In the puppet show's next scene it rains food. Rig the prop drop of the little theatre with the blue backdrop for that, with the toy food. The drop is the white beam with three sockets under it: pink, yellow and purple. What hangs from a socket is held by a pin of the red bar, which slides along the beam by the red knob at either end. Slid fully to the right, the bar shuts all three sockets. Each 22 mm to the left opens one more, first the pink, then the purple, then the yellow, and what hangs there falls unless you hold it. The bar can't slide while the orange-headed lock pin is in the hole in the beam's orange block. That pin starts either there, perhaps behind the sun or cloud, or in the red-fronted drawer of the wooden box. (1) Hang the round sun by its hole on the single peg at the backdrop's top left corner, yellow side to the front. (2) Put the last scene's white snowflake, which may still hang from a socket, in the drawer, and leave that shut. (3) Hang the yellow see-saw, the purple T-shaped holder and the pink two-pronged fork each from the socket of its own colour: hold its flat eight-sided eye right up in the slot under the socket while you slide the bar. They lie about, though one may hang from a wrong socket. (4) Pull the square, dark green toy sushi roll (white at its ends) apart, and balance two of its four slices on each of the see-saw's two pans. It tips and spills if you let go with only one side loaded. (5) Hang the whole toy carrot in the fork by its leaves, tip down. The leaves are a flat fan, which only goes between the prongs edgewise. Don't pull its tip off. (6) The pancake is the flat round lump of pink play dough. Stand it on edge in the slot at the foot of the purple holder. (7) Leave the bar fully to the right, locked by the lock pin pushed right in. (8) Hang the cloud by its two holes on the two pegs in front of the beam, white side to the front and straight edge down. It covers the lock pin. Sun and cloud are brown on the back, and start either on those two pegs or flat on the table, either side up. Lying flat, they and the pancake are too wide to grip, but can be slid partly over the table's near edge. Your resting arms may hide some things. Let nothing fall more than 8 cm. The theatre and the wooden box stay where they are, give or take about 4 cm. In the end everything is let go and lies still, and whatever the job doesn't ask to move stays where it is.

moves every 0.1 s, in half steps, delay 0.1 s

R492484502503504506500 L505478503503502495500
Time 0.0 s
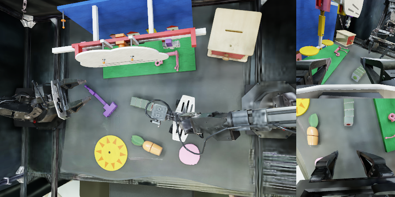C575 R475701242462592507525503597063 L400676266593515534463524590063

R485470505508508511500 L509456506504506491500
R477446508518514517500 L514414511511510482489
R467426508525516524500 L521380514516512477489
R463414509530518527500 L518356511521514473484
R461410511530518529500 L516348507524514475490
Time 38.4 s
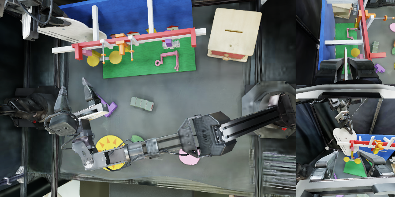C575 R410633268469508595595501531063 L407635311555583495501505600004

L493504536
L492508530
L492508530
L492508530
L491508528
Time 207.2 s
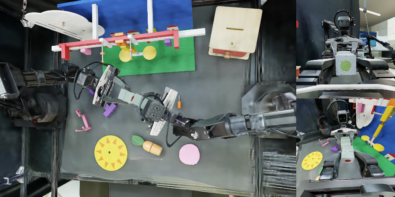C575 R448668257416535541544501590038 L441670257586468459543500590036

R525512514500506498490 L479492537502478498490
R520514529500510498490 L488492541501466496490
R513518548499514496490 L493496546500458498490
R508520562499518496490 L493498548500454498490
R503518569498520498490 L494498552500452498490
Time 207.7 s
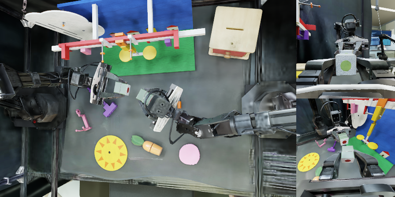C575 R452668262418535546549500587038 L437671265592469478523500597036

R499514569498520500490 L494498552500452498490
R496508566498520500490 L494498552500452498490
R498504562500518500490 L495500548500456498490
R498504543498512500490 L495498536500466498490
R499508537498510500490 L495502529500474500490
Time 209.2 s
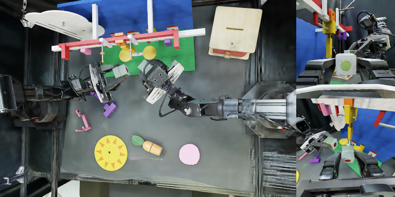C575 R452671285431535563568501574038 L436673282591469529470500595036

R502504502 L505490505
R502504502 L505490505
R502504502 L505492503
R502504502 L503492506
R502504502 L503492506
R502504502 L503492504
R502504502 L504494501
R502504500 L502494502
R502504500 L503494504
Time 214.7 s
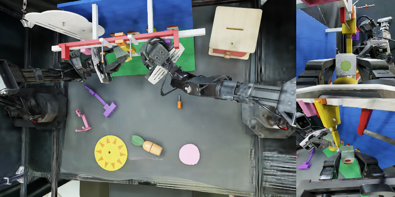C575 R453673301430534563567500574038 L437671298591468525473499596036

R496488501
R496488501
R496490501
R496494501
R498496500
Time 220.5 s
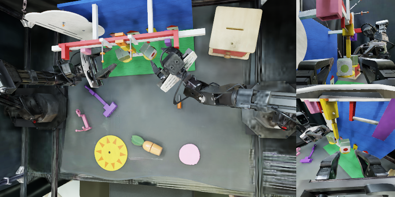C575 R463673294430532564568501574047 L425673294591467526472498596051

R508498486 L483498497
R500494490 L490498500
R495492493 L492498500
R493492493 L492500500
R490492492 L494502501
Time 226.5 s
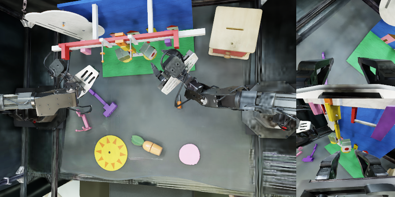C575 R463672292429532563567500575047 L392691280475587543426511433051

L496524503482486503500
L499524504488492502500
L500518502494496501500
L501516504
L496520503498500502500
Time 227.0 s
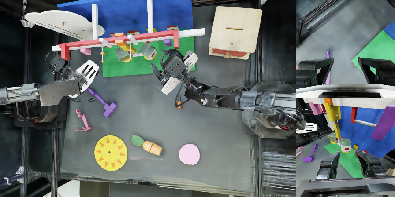C575 R463672292429532563567500575047 L390695280470590530433502426051

L497520505
L497520505
L499518504
L501508504
L501502504
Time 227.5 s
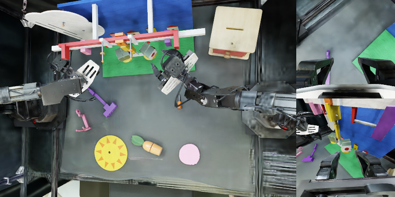C575 R463672292429532563567500575047 L389698281469591529433502426051

L502500502
hold
L503502504
L505502503
L504502501
L504502501
L504502501
L505502503
L505502503
L505502503
L504500501
L504500501
L505500503
L504500501
L501510485
L499518472
L493532451
L490544435
L489538443
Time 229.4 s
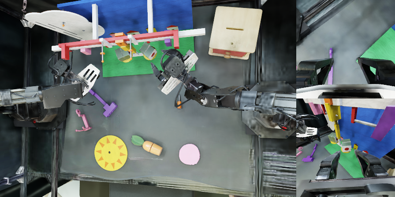C575 R463672292429532563567500575047 L388702275469590530434502425051

L485540444
L484544446
L488536458
L487534474
L485536485
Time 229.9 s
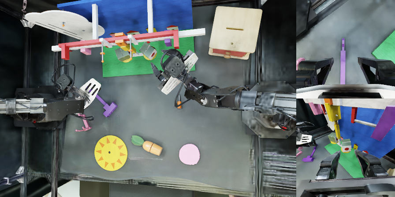C575 R463672292429532563567500575047 L386709266469590530433502426051

L488528490
L489526498
L490526502
L489526506
L489522504
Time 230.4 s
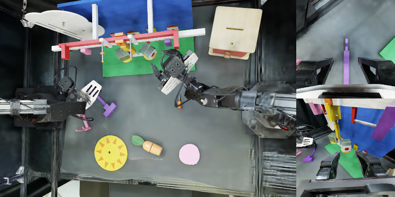C575 R463672292429532563567500575047 L384715265470591530433502426051

L491520506
L491518506
L491518506
L491514504
L494508501
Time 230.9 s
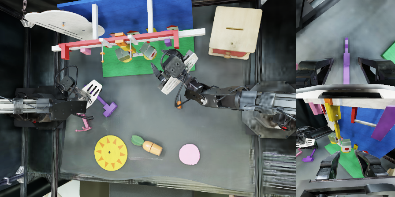C575 R463672292429532563567500575047 L383718266470591530432502426051

L498502500
hold
hold
hold
hold
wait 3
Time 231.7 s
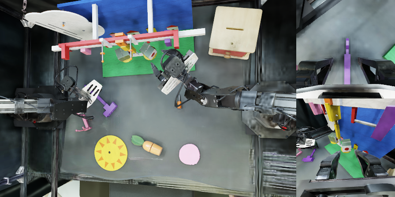C575 R463672292429532563567500575047 L382718266469590530433501426051

hold
L502498502500498498460
L502500500500498498460
L500500500500500498462
L502500498500500498481
L502498500500500498489
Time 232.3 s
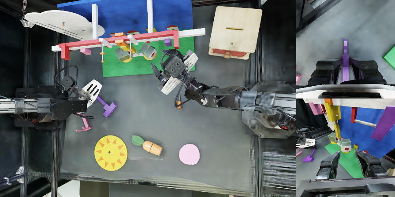C575 R463672292429532563567500575047 L382719267469590530433501425013

L500500498500500500489
L502498500500500498489
L502500498
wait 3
L506476499
L512452498499502496490
L526436495
L537432493500506498490
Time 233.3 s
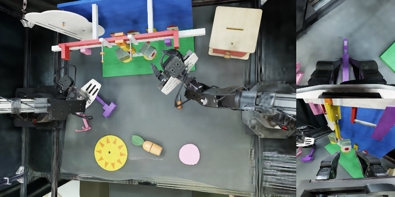C575 R463672292429532563567500575047 L383714267469590530434502425013

L559450491500508500490
L575466486498510500490
L578480483498510502490
L579486485498510502490
L581486485500510500490
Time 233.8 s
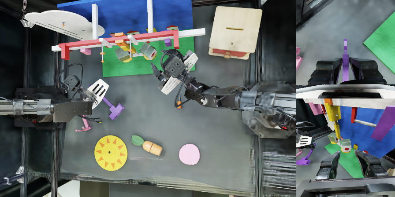C575 R463672292429532563567500575047 L396706265470591530431502427013

L584486484500508498490
L564490486500506500490
L565488488500508500490
L573486486500510498490
L584484484500510498490
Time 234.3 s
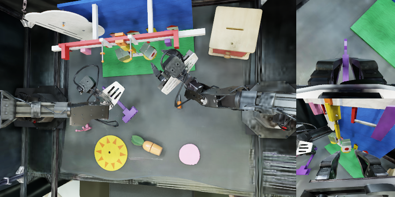C575 R463672292429532563567500575047 L414704263471590532428502430013

L565486488500508498490
L565486488500508498490
L575486486499508496490
L582484484502510498490
L576498483502510498490
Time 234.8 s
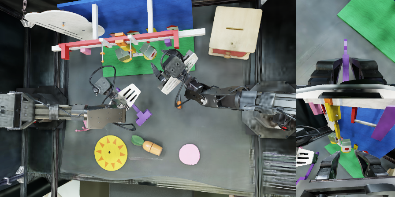C575 R463672292429532563567500575047 L429703260473591533426502433013

L566510485502510498490
L541528490500508498490
L519536494
L507530497500504500490
L504526497
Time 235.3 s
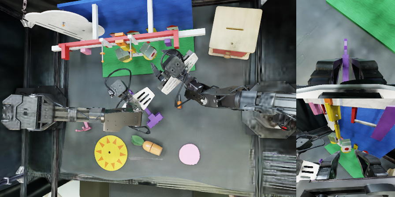C575 R463672292429532563567500575047 L437710259474591534424502435013

L502524498
L500516498
L500512498
L498512498
L500506498
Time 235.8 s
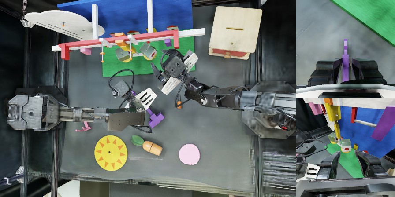C575 R463672292429532563567500575047 L437716259474591533423501436013

L500506498
L500508498
L500506498
L500504498
L498502498
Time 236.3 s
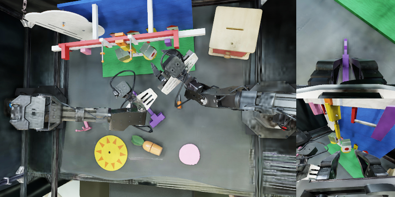C575 R463672292429532563567500575047 L437718259474591533423501436013

hold
hold
L496498499
L498498498
hold
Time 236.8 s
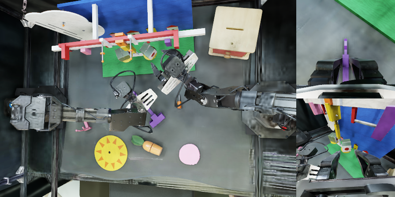C575 R463672292429532563567500575047 L437718259474590534423502436013

L498498498
L498498498
L498498498
L497498496
L498498498
hold
L498498500500500500540
L498498498500500502540
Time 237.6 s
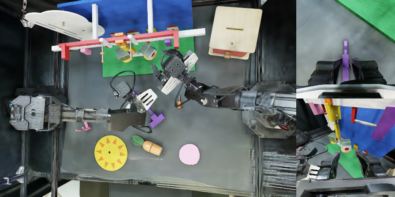C575 R463672292429532563567500575047 L437718259474590534423502436016

L500496498500500500533
L502496500500500500513
L502496500
L502496500
L502496502
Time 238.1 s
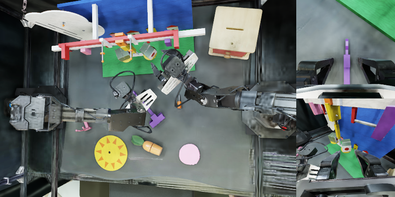C575 R463672292429532563567500575047 L437719258474590534423501436052

L502496502
L502496502
L502496500
L511470494
L520446486501500496500
R497504494497500496500 L526422477501502494500
R491510487493502493500 L525410469498506492500
R490506488493502495500 L519420474498506492500
R484508479486506490500 L495426474498508492500
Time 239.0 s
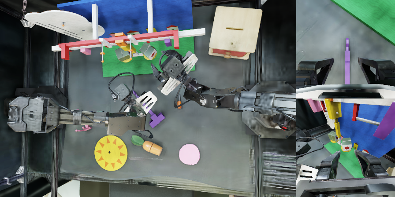C575 R463673291431535563567499574047 L438710255473590534423501436052

R479510474479508486500 L470428473499510494500
R478512472479508486500 L467436476499512494500
R478510470477508488500 L454442474499512496500
R476508470477508488500 L446446476499512494500
R473508466477508486500 L438442473499514494500
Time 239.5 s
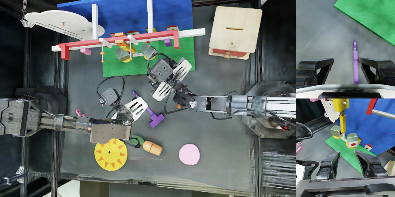C575 R459675286438550560570500572047 L431699250477591535419503441052

R481504477482506491500 L458456482499510494500
R478508472482506491500 L458458482499510494500
R475512464482506489500 L448458482499512496500
R469516453479506486500 L438448475499514494500
R474510462484504491500 L455460480499512496500
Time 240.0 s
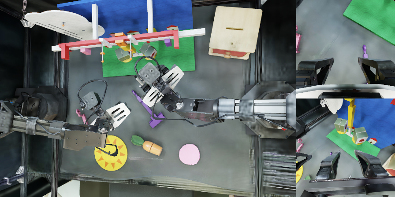C575 R454679278447565555573502568047 L418689245483592536415505447052

R474516458484504491500 L454462482499510496500
R470522451483504487500 L444460482500512498500
R466528439481504483500 L433452480501512496500
R475516456486502490500 L454466484502510498500
R477520454484502491500 L466470492504510499500
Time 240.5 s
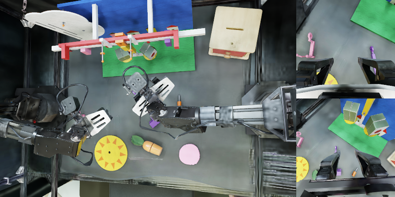C575 R449684269457576548575501566047 L407680241488592537411507454052

R473528446483502487500 L467468500506510501500
R471534436481502485500 L464464501506512499500
R474536438481502485500 L475452517510516500494
R475536444479504486500 L486440535515518501494
R478528457483504487500 L495444538515514503500
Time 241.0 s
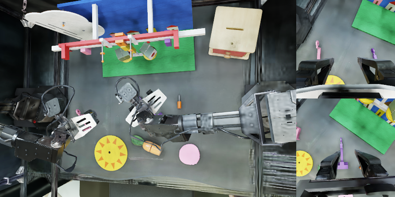C575 R445693257468587539577499564047 L400672244491590543408509463047

R481522475488502492500 L504442544515514501494
R481518487491502496500 L506440554517514503494
R481522496491502498500 L509434566519512502500
R484514499492502500500 L507448549515508501500
R485508505 L507448549515508501494
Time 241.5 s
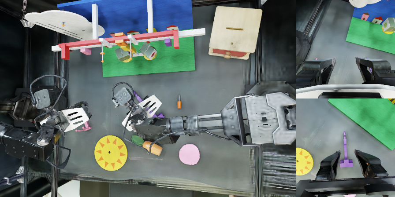C575 R443699253475591533577498564047 L400662253493585552404509473042

R483504509 L506442554515512501495
R483504509 L508434564517512503500
R485502507 L507448549515508501500
R487494507 L507446549515508501500
R489490506 L506438554517512503500
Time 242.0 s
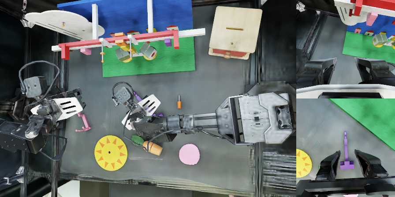C575 R442703254476592532577498564047 L400652263495579561402508482037

R489490506 L506428562519512502500
R489490506 L505444548514508499500
R489488506 L505446548516508501500
R491488508 L506442554519510504500
R491488508 L506446550519508504500
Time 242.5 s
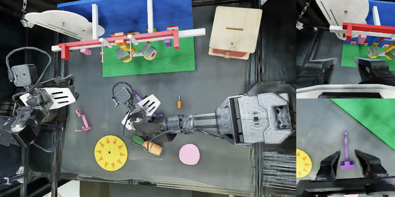C575 R441703254475591532577499564047 L400640275498571571400505493037

R493490505 L503468548515506505500
R493490503 L501486549516506507500
R493490503 L501502549511504506500
R493490503 L502514542507502505500
R494490503 L502516532
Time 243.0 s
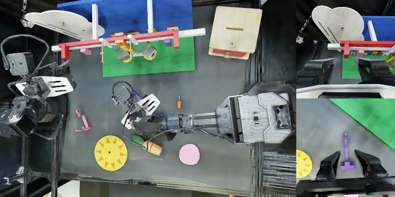C575 R441703254475591532577499563047 L400639284498565576400501496037

R494490503 L501512526
R494490503 L502510522
R494490503 L502508520
R494490503 L502508520
R496492503 L501508518
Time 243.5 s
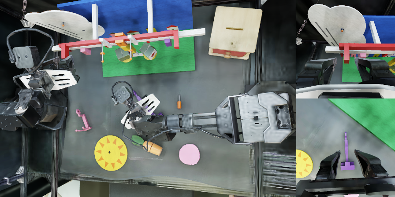C575 R441703254475591532577499563047 L400641288498565576400501496037

R498492502 L501506514
R498492500 L502498510
R498494500 L502492508502500500500
R498494500 L501492506
R498494498 L503492506
R500496498 L503494506
R500496500 L503494506
R500496500 L503494506
R500496498 L503494506
R500496500 L503494506
L503494504
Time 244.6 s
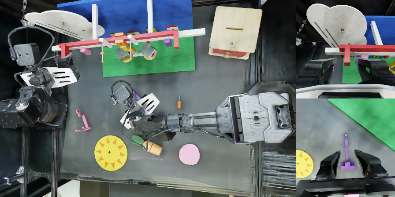C575 R440702255474591532578500563047 L399642289498565576400501496037

L505494503
L504496501
L502498502
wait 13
R499518506
R498534509502498498500
R495550517
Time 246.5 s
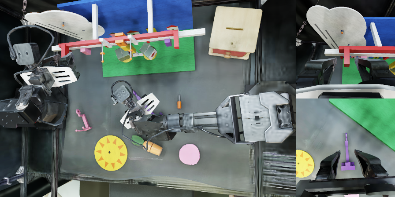C575 R440703255473591532577501564047 L400642290498564577400501496037

R495558517
R495554517
R498540511
R498534509
R495530507502498498500
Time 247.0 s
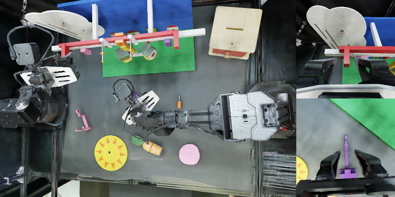C575 R438711258473591532577500564047 L400642290498564577400501496037

R494530509
R494524509
R495518507
R493516505
R489516504500500502500
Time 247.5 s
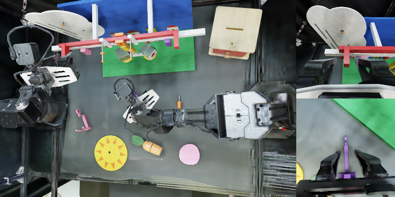C575 R438715259474591532576499565047 L400642290498564577400501496037

R487518505
R489510504
R491504504
R492502502
R494504501
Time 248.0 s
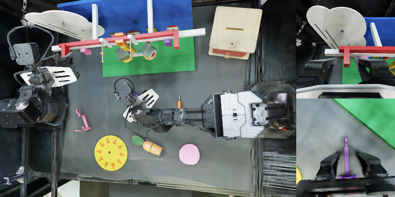C575 R437716260473591532576499565047 L400642290498564577400501496037

R494504501
R494502501
R494502501
R494504501
R494502501
R494504501
R494502501
R494504501
R494504501
R494504501
R494502501
R494502501
R496502501
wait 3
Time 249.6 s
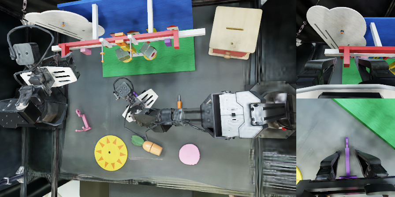C575 R436717260473591532576500565047 L400641290498564577400501496037

hold
R500500500500500502460
R500502498500500500460
R502502498500500500466
R502500500500500500486
R502500500500500500489
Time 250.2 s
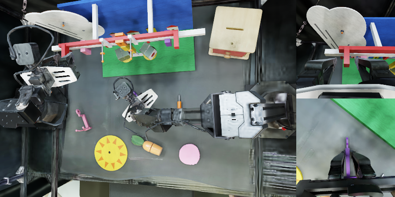C575 R436717260473591532577500564013 L400641290498564577400501496037

R502500500500500500488
R502500500500500500488
hold
hold
hold
hold
hold
hold
hold
R504502499
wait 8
R500476500
R498452498
R499430504503504504490
R496418509505508507490
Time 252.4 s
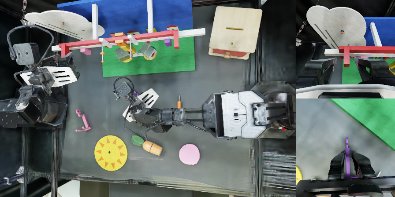C575 R438714260475591533577498564013 L400641290498564577400501496037

R515426524510516508490
R531440537513522506490
R533462532513516504490
R540472541513516502490
R546474550513518504490
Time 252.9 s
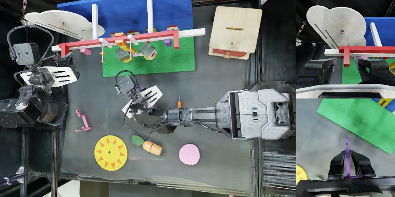C575 R444703267478587543585496553013 L400641290498564577400501496037

R554474559513522506490
R535480542509514504490
R539482541511514502490
R548484546513516502490
R559482554515518503490
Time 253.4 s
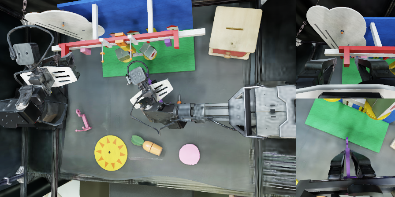C575 R453699275481584551591494542013 L400641290498564577400501496037

R543486543511514502490
R542486541515512503490
R551484545521514502490
R554482549523516502490
R550476549529514503490
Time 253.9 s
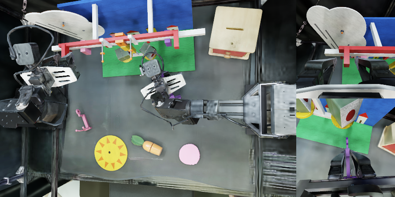C575 R466696285487576564595492529013 L400641290498564577400501496037

R549472552536514505490
R537468546542512504490
R526468540545508503490
R514468530548504505490
R505470524548502505490
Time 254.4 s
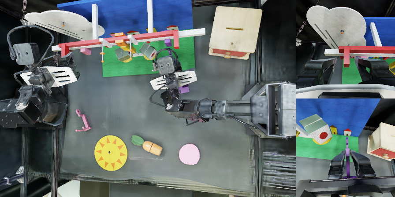C575 R474690295492557582598491516013 L400641290498564577400501496037

R502470520548502505490
R499468516547502503490
R496468511548500505490
R498472509548500505490
R499476506547500503490
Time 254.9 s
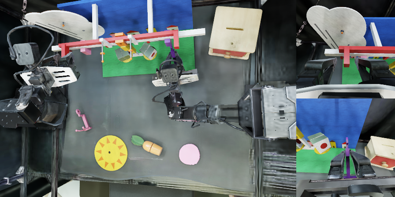C575 R475682299492522597599494509013 L400641290498564577400501496037

R499476506547500503490
R499478504547500503490
R498480502547500503490
R498478502548500505490
R498478502548502507490
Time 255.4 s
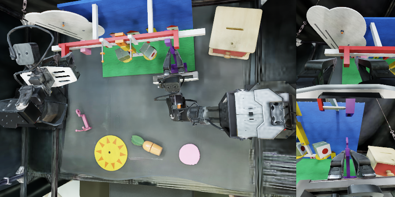C575 R476677301493492599600495507013 L400641290498564577400501496037

R501478504546502507490
R498478502542502508490
R498468500534502508490
R498456498524502508490
R498458498513502504490
